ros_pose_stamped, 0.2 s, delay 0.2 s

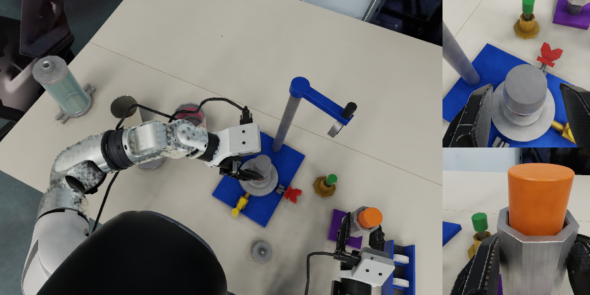R 329 -202 83, 96 27 -1, 27 -96 0, 45. L 322 19 108, 40 -70 -59, -86 -50 1, 52. Camera 92 -37 697, 34 21 -92, 52 -85 0
right_pose: {position: {x: 0.3292, y: -0.2018, z: 0.0835}, orientation: {x: -0.706, y: -0.097, z: -0.695, w: 0.096}}
right_gripper: {position: 0.0453}
left_pose: {position: {x: 0.3224, y: 0.0194, z: 0.1084}, orientation: {x: 0.773, y: -0.443, z: 0.392, w: 0.229}}
left_gripper: {position: 0.0522}

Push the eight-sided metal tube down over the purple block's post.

right_pose: {position: {x: 0.3275, y: -0.2010, z: 0.0616}, orientation: {x: -0.716, y: -0.098, z: -0.684, w: 0.097}}
right_gripper: {position: 0.0308}
left_pose: {position: {x: 0.3270, y: 0.0139, z: 0.1044}, orientation: {x: 0.772, y: -0.444, z: 0.393, w: 0.228}}
left_gripper: {position: 0.0512}
